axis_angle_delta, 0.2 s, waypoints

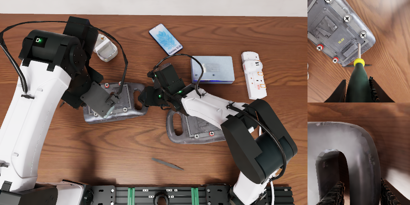R 341 55 43, 22 59 -78, 14 -81 -57, 33. L 275 210 241, 5 11 -99, -83 56 2, 20. Camera 64 34 792, 33 -1 -94, 0 -100 1

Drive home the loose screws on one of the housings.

right position: 0.0 0.0 0.0; rotation: -0.28 0.81 -0.52 0.1; gripper: 0.0
left position: 4.0 0.8 -0.4; rotation: -0.23 -0.37 0.90 4.2; gripper: 0.0
